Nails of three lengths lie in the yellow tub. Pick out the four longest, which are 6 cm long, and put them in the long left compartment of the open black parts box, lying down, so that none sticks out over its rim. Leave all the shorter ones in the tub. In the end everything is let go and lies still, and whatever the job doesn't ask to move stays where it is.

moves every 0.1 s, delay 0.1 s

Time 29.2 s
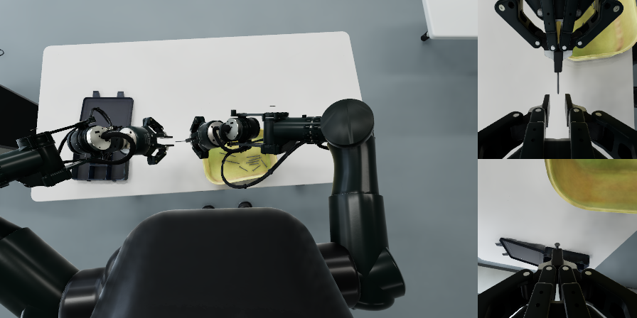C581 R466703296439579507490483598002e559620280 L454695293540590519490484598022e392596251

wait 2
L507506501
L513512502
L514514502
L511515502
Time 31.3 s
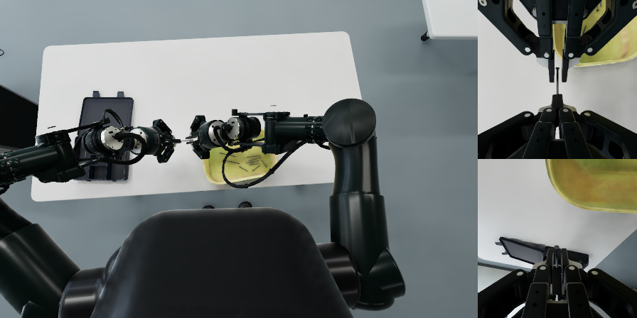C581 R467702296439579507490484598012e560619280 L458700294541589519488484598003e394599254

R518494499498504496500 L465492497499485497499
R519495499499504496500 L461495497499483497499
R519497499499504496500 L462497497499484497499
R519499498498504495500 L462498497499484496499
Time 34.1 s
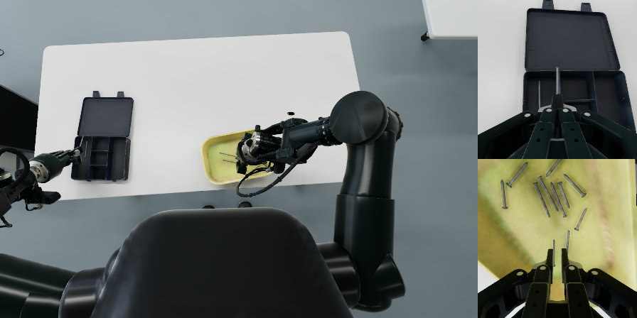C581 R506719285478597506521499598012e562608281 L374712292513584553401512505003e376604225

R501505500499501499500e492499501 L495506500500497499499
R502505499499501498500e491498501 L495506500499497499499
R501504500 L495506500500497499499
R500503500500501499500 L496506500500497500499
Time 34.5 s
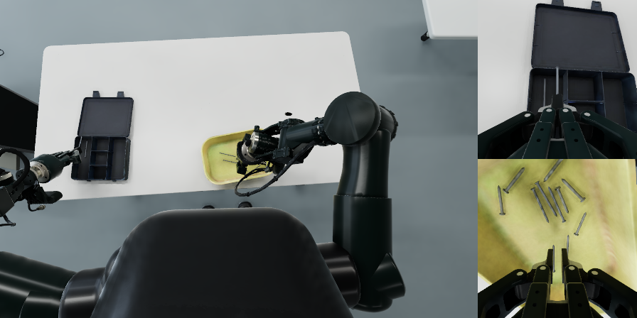C581 R507721285479598505522500597012e560609281 L372715292511584553401513500003e377606227

R501503500 L498504499
L499500501
hold
hold
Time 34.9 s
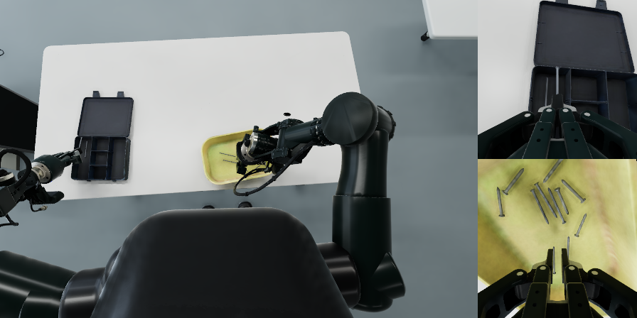C581 R507722285480598505523500597012e559609281 L372716292510584553401513498003e377607227

hold
R493500503 L499504501
R487499505 L498508500
R480508506 L500515499
R478517508 L500521499
R487520503 L501521499
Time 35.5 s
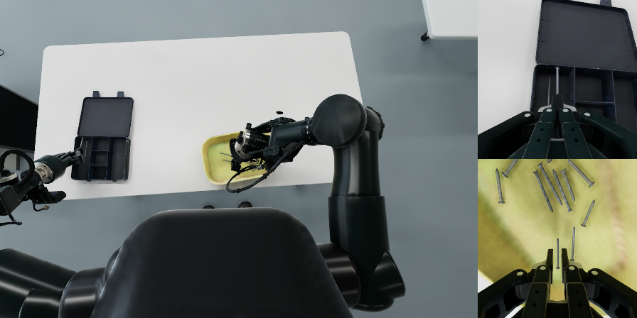C581 R502724288480598506524499597012e555612281 L371720292510584553401513498003e377610229

R495518499 L501518499
R500513498 L501513499
R499508498 L502510499
R500504498500500500488 L501505499500500499514
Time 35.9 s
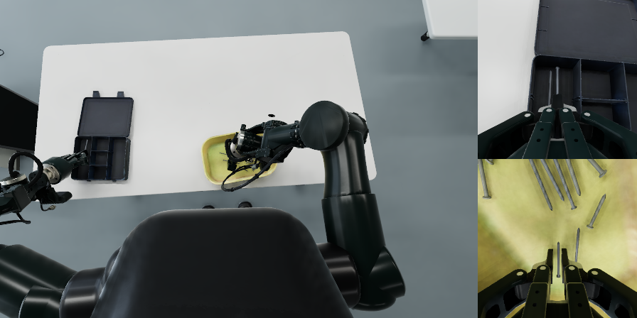C581 R499730289480598505524499597012e551617281 L371726292510584553401513498003e379615231

R500501499500500500488 L501502500500500499510
R500501497 L499501500500500500506
R500501497
R500501497
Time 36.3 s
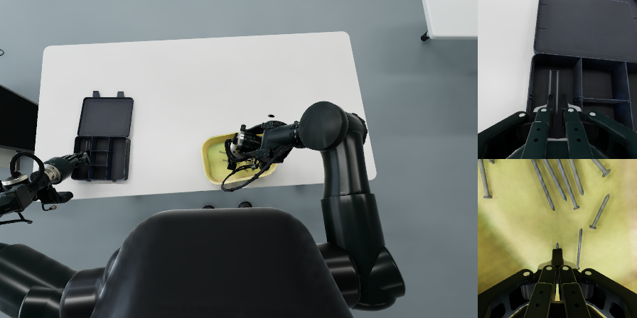C581 R499731289480598506524499597001e551618281 L371727292510584553401514498012e379616231

R500501497
R500494497499499501500 L502485500500504501500
R500487497500498502500 L503471500500508502500
R498482503502498504500 L510468502500512504500
R495481507503497506500e516491501 L520473502500514505500
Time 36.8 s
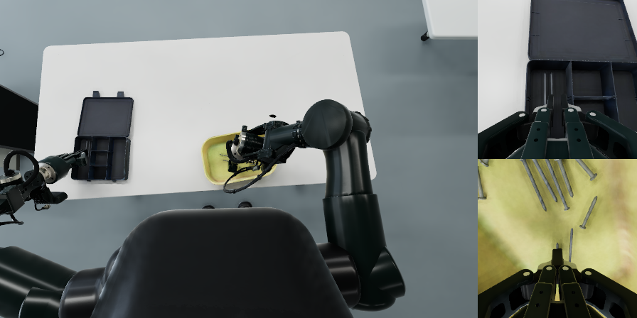C581 R499728287478598504522501598001e553616281 L373721292513585551401512507012e378611230

R493482507503497506500e515493500 L529478503501515505500
R492483505503497506500 L530481503501516505500
R490484505503496506500 L532483502500516504510
R488485507503497506500 L532485503500515505510
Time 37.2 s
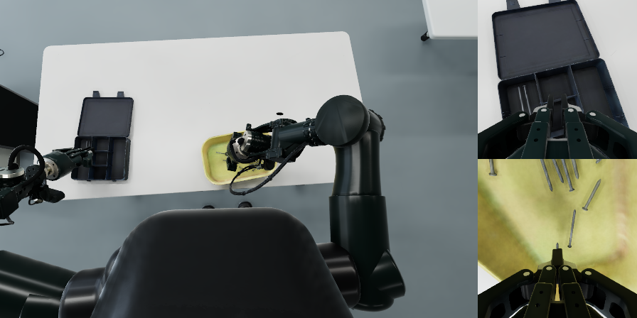C581 R496722288470595506516499599001e558613281 L385713292519586547405504530014e377603228

R487485507503497506500 L533486503500515505506
R486486506503497506500 L534486502500516504500
R486487507503497506500 L534487502500516505500
R485487507503496506500e507501500 L534488502500516505500
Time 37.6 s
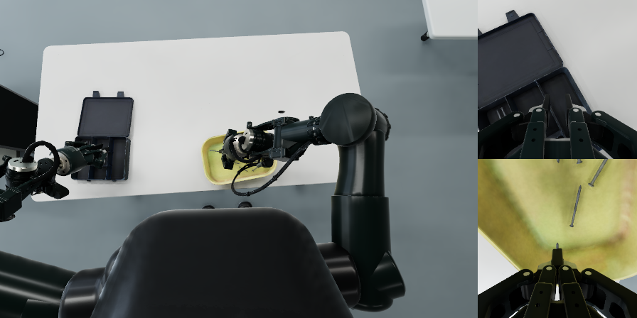C581 R491717289462592507511497599001e559611281 L398708292523588542414498551021e378599228

R485488507503496506500e507503500 L536489503500516504500e502498505
R486490506502498506500 L535489503500516504500e502499506
R485490507502497506500 L536490502500516504500
R485489507503497506500 L536490502500517505500
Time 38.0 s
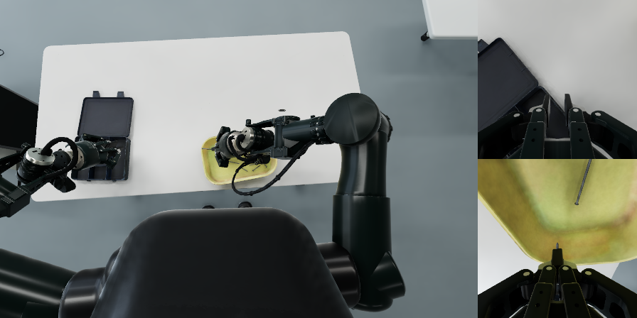C581 R486713290455589508507495600001e560612281 L410704292525590536426494567021e379598230

R485490507503497506500 L536489503501517505500
R484490506503496506500 L537489503501516504500
R483490507503497506500 L537490503500516504500
R483491506503497506500 L536491503500517505500
